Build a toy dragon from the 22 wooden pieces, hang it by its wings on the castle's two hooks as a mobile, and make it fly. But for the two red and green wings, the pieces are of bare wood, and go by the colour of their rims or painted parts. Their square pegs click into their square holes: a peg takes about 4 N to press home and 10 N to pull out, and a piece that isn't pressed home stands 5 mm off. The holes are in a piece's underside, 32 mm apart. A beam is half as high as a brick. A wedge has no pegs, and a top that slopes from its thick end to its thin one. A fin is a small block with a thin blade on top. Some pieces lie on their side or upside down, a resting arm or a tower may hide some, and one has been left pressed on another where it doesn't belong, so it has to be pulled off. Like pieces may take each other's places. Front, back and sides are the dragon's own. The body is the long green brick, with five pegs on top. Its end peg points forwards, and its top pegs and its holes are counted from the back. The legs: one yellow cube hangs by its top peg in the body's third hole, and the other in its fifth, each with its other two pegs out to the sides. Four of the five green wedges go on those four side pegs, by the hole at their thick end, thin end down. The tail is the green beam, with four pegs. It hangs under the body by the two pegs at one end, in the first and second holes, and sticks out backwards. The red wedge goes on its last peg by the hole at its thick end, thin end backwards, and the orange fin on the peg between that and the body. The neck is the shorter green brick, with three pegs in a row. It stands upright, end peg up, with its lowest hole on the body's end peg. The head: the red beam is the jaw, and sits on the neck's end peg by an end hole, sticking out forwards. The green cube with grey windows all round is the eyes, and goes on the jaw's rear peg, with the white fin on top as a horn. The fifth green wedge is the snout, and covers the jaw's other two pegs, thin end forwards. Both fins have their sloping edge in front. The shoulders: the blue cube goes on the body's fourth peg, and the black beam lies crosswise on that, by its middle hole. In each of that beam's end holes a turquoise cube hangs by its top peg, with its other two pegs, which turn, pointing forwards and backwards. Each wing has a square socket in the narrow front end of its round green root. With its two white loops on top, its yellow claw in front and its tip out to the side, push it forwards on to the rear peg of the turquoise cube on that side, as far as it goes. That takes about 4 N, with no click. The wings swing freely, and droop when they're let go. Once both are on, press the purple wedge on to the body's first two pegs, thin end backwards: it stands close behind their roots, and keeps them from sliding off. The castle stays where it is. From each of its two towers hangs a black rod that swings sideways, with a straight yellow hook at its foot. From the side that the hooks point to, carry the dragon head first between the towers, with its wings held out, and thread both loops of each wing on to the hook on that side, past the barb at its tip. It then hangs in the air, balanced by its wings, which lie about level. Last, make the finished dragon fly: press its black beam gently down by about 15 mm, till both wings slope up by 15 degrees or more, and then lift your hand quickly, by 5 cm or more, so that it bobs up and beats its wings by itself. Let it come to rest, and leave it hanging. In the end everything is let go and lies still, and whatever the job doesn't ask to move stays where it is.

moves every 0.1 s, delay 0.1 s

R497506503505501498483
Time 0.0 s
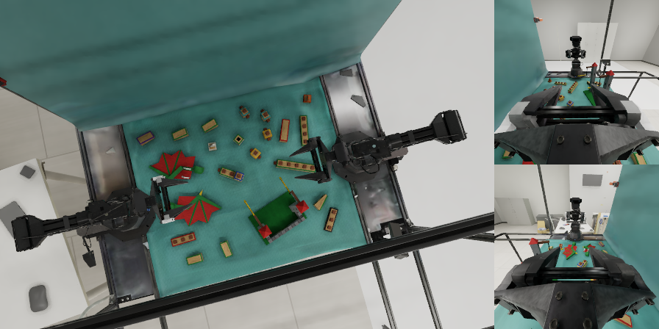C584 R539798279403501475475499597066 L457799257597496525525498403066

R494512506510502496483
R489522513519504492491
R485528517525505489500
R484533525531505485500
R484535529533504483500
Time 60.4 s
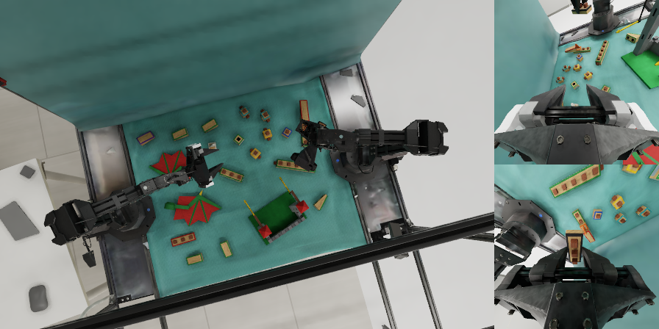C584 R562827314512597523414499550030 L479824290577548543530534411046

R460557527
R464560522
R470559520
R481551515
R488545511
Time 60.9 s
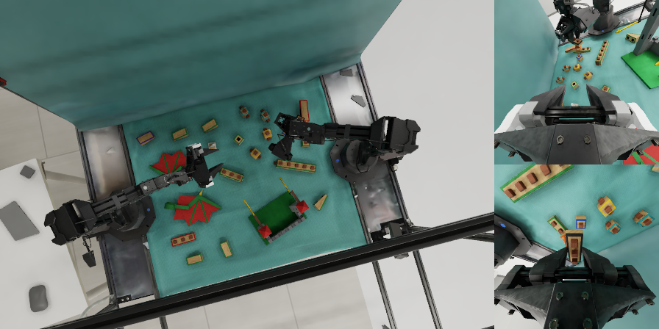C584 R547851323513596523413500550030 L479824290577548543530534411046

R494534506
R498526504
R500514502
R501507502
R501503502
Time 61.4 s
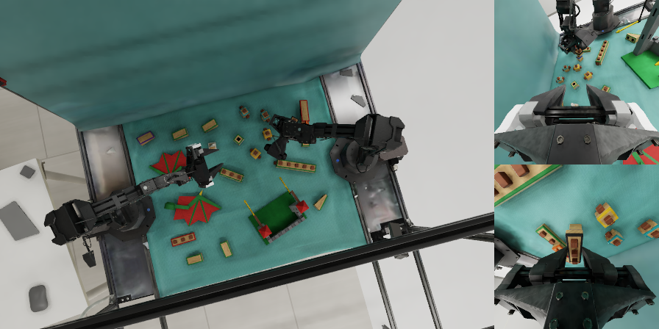C584 R546861324513596523413500549030 L479824290577548543530534411046

R502502502
R502502502
R501501502
R501501502
hold
hold
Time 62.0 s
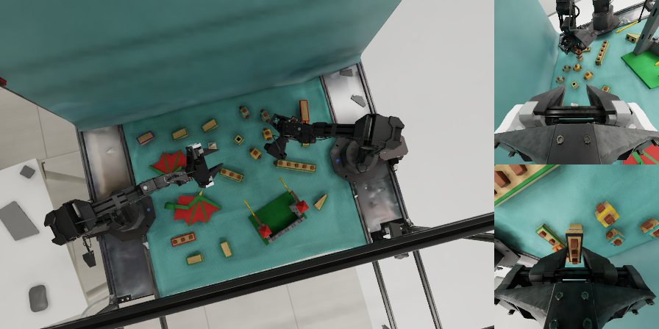C584 R546861325514596523414500551030 L479824290577548543530534411046

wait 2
R496502495
R493503489
R493504490
R494504493
R495503497
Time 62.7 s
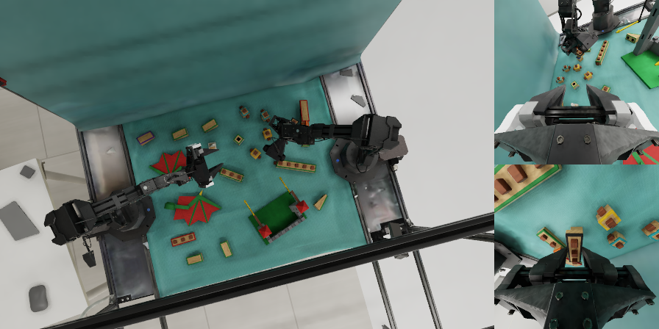C584 R545863323515596523414501552030 L479824290577548543530534411046

R495502498
R496500497
R497499497
R497499498
R497499498
R497499497
R497498498
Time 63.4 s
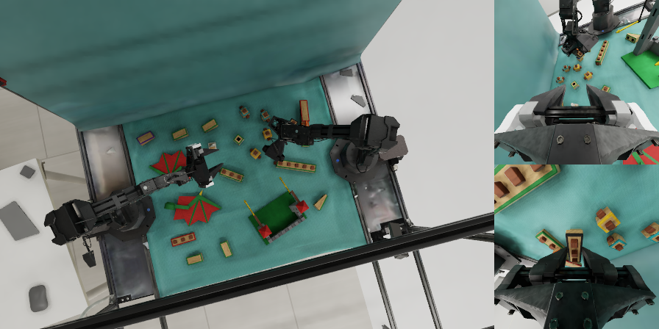C584 R545864323515596523414501552030 L479824290577548543530534411046

R498499499
R498499499
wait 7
R499500500
R498500500
hold
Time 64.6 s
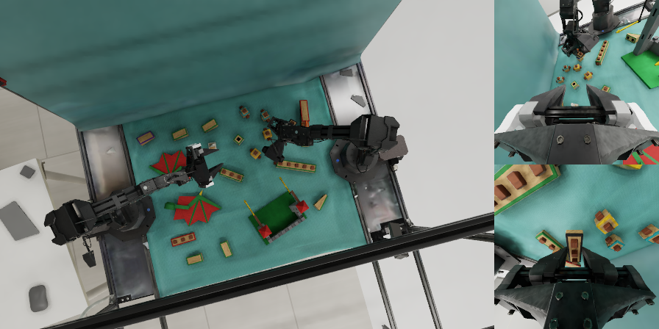C584 R544864322514596523414500551031 L479824290577548543530534411046

hold
hold
hold
hold
R501501500
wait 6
R502501499
R503503499
R503504499
R503505499
R503504500
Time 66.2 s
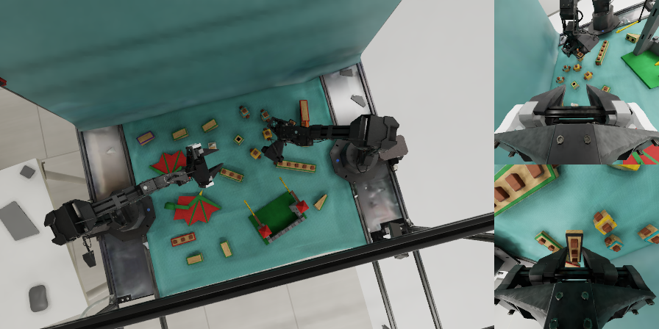C584 R544864322513596523414500551031 L479824290577548543530534411046

R504503499
R504502500
R504502500
R504502499
R503502499
R503502500
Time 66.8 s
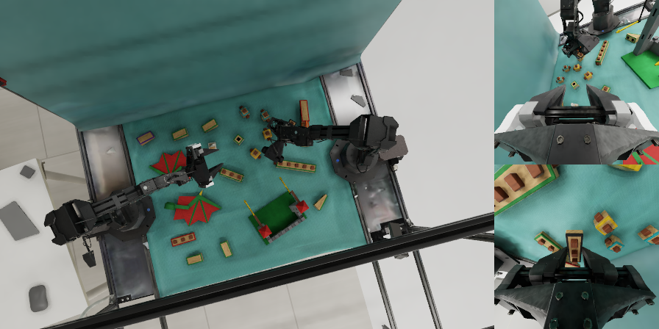C584 R544865322513596523414500551031 L479824290577548543530534411046

R503502500
R502498500
R501495500
R501494500
R500494500
R499495500
R498497500
R498498501
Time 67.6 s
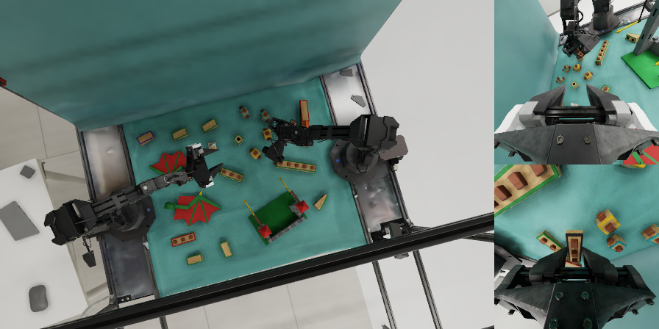C584 R545864322515596523414501551031 L479824290577548543530534411046

R498497501
R499497501
R498497501
R498497501
R499497500
R499498501
R499498501
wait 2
R500497503500501501490
R502494506
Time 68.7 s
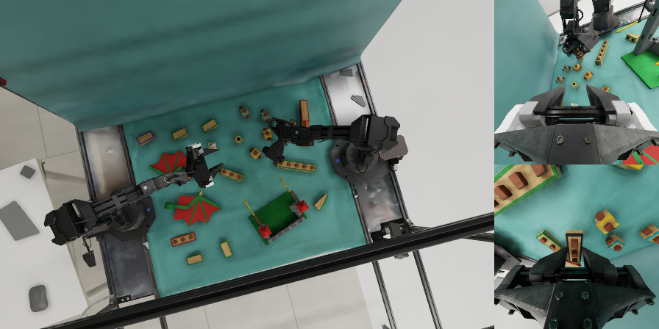C584 R544863322514596523414500551031 L479824290577548543530534411046

R503494508
R504496509
R504498507
R503499505
R503501502
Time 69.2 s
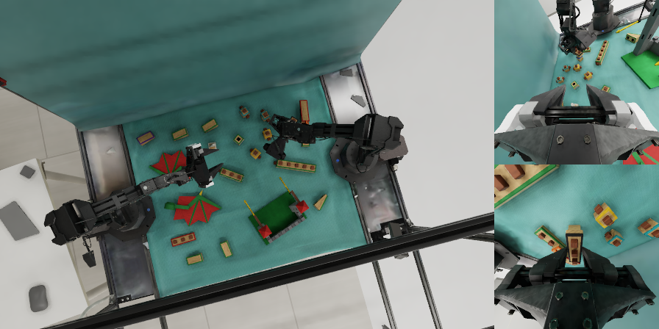C584 R545861325513597523414499551031 L479824290577548543530534411046

R502501502
R502501502
R502501502
R502501501
R502501500
hold
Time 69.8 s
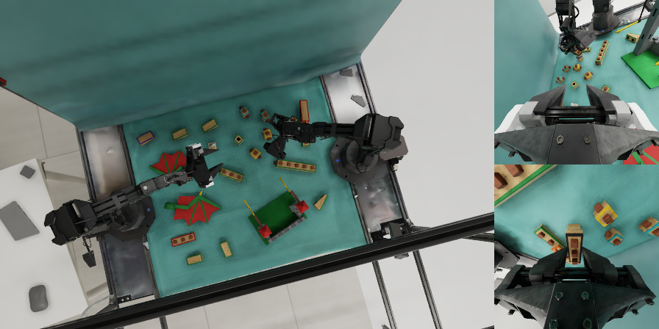C584 R545861325513596523414500552031 L479824290577548543530534411046

hold
R498501494
R495503488
R495504489
R495506492
R496506496
R497506497
R498504497
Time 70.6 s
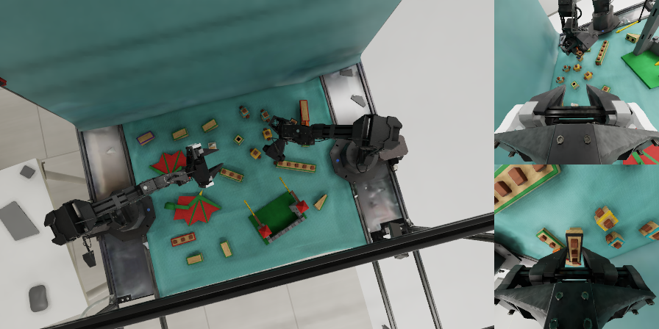C584 R545863323513596523414500552031 L479824290577548543530534411046

R498503497
R498503497
R499503497
R499503497
R499502498
R499501498
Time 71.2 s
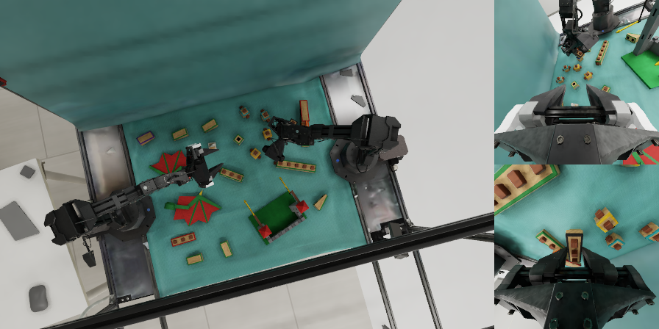C584 R544863323514596523414500552031 L479824290577548543530534411046

hold
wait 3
R500502500
R500504499
R499505499
R500504500
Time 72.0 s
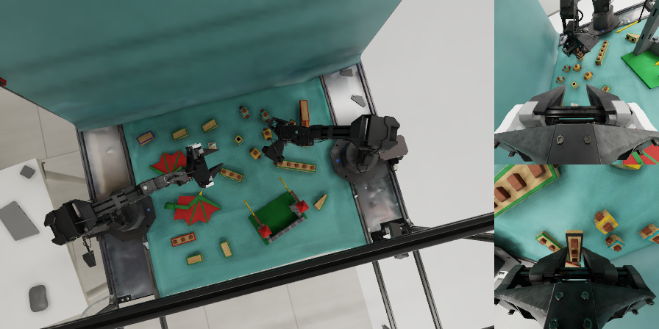C584 R544864322513597523415500552031 L479824290577548543530534411046

R501503500
R501502500
R502502500
R502502500
R502502500
R502502500
R502502500
R502502500
R502502500
R501499500
R500495500
R501494501
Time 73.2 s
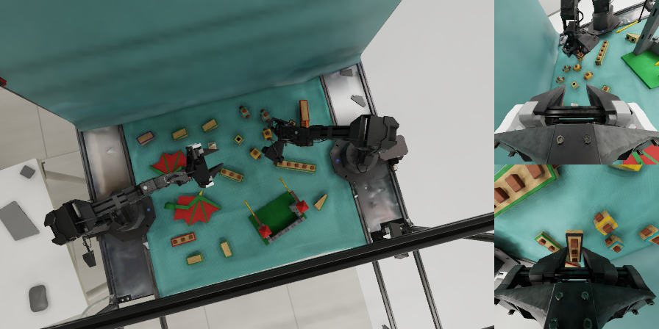C584 R544865322514596523414500552031 L479824290577548543530534411046

R501494502
R498495502
R498497502
R498497501
R499497502
R498496502
R498496502
R499497501
R499497502
R499497501
R499497501
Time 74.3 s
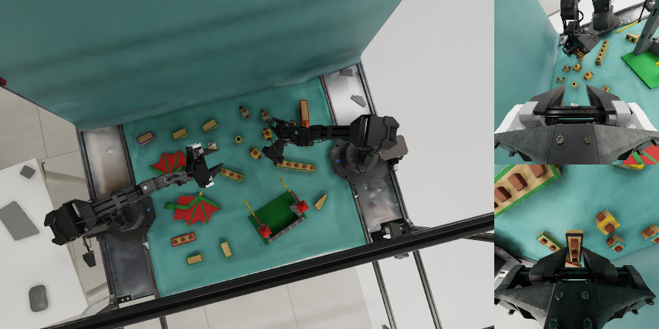C584 R544864322514596523414500552031 L479824290577548543530534411046

R499498501
hold
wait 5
R500496504499499501490
R502493507
R503494508
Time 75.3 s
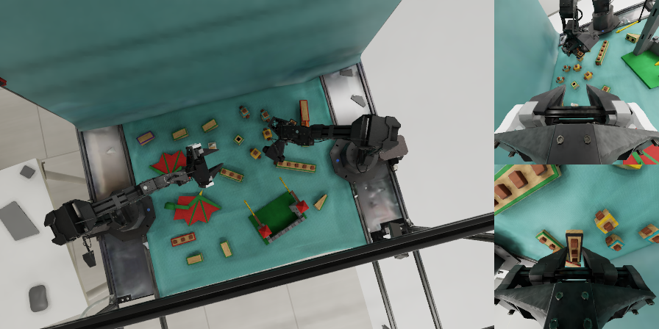C584 R545863323513597522414500551030 L479824290577548543530534411046

R504496507
R504498505
R503499503
R502501501
R502501499
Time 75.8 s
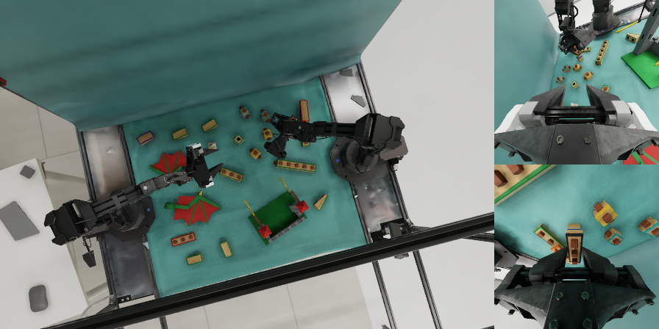C584 R545861326512597522414499551031 L479824290577548543530534411046

R502502499
R502502499
R502502499
R502502499
R502501499
R502502499
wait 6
R497501493
R493502486
R493505487
R494505493
R496504498
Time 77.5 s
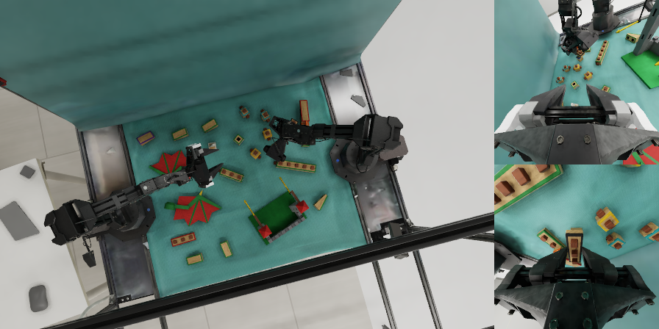C584 R545863322513597522414500551031 L479824290577548543530534411046

R497503499
R497502499
R498502499
R498501499
R498501499
R498501499
R498500499
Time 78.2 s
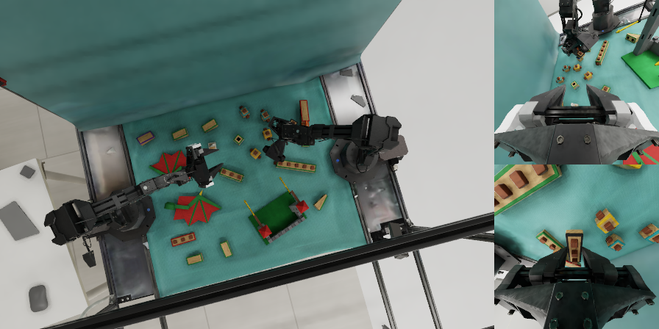C584 R545864322513597522414500551031 L479824290577548543530534411046

R498500499
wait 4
R499501500
R499503500
R499503500
R499504500
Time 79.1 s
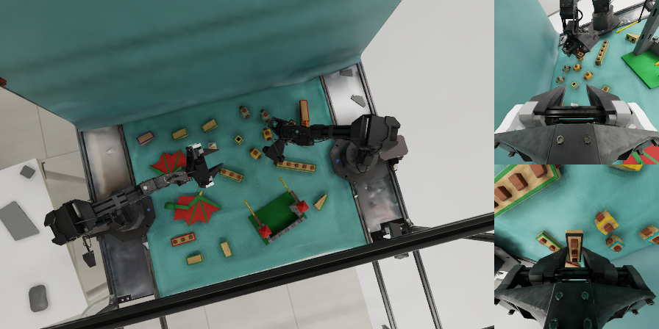C584 R544864322513597522414500551031 L480824290577548543530534411046

R501504500
R501502500
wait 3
R501502500
R501505500501500499490
R503507500
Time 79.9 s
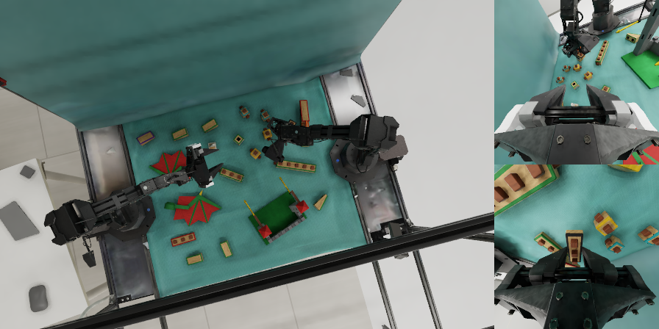C584 R544865322513597522414499551031 L479824290577548543530534411046

R503507499
R503507499
R504508499499500498490
R505508499
R505507499
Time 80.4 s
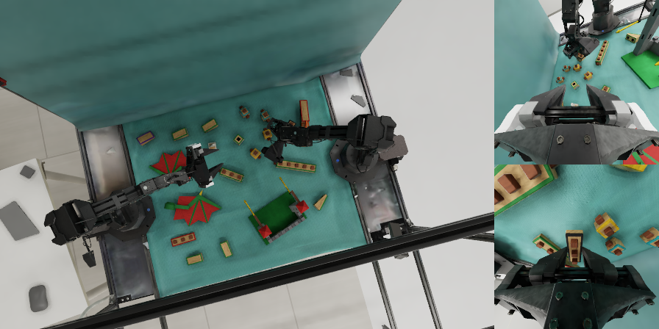C584 R544867322513597523414499551031 L479824290577548543530534411046

R505505499
R504505500
R504504500
R503502500
R504502500
R504502500
R503502500
R503502500
R503502500
R503502500
R503502500
R503502500
R503502500
R502492500500500500490
R500481501500501500490
R492470511500508500490
R481463521500514502490
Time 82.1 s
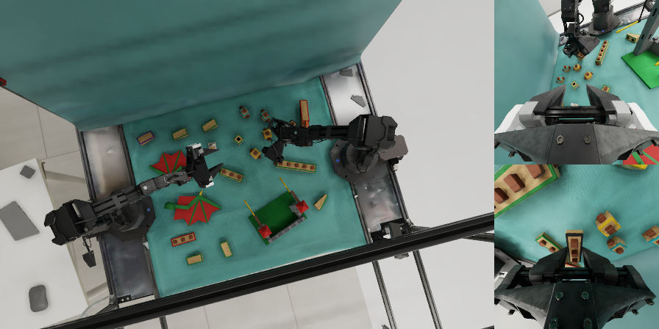C584 R543863322515596522415501553031 L480824290577548543530534411046

R475467537500522502490
R473473549500529501490
R476482552499530500490
R480488552499528500490
R488506535500519501490
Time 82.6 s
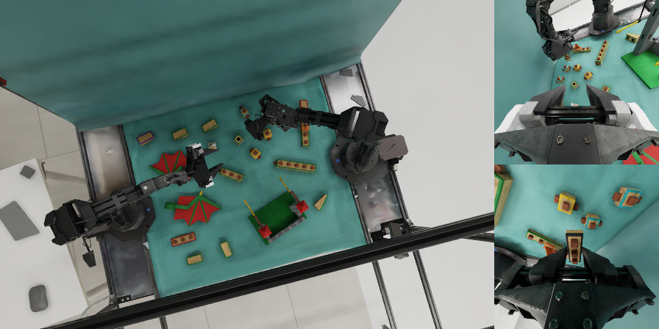C584 R533854340522596515442501581031 L480824290577548543530534411046

R493521521500510501490
R496522509500504501490
R497518505
R499508504
R502502503
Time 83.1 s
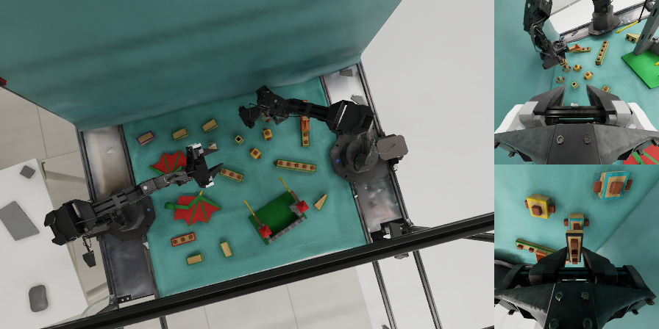C584 R530862345522597513449501586031 L480824290577548543530534411046

R503500503
R503499503
R504499503
R503499503
R503499502
R502498502
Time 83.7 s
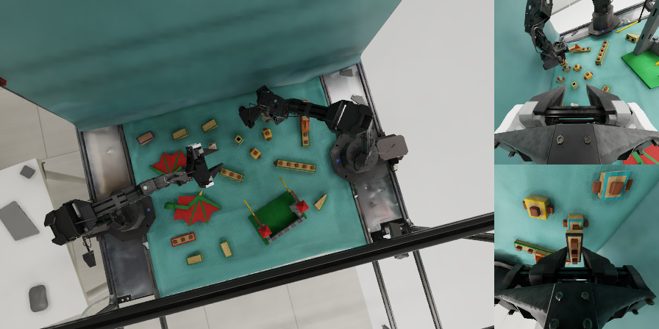C584 R531862345523597513449501586031 L480824290577548543530534411046

R501498501
R499498501
R499497500
R500498500
R499498500
R499498500
R499498500
R499498500
hold
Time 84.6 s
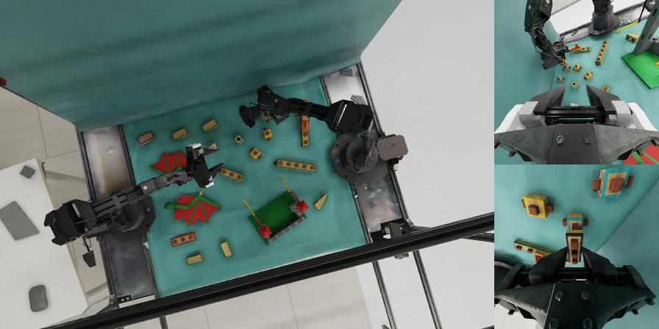C584 R531862346522597513449500586031 L480824290577548543530534411046

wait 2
R496502498
R492505496
R492506496
R492507496
R494506496
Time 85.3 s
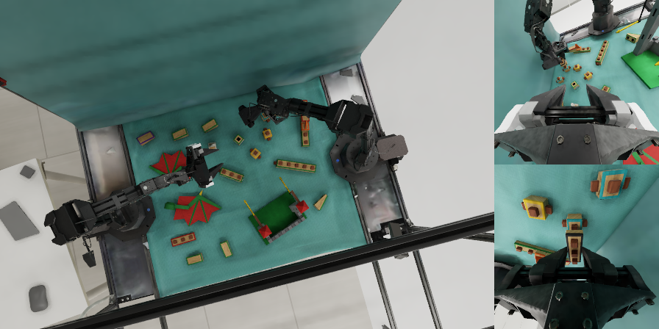C584 R530862345522597513450500587031 L480824290577548543530534411046

R495505497
R496505498
R496505499
R496505498
R497503498
R497501499
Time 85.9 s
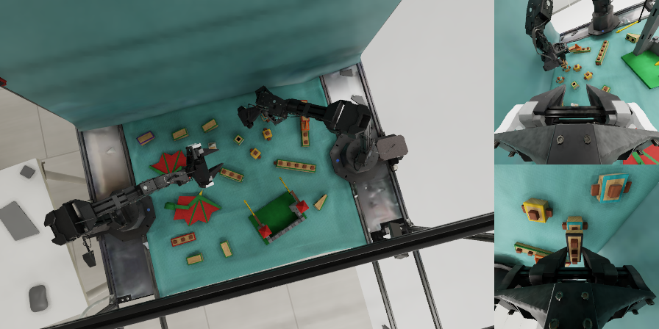C584 R529863345522597513450500586031 L480824290577548543530534411046

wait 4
R500500500
R499501499
hold
hold
hold
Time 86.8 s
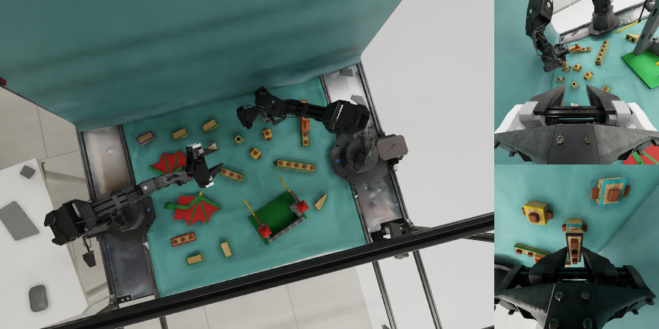C584 R529864344522597513450500586031 L480824290577548543530534411046

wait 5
R501501500
R501503500
R501504499
R502505500
R502504500
R502504500
R503503499
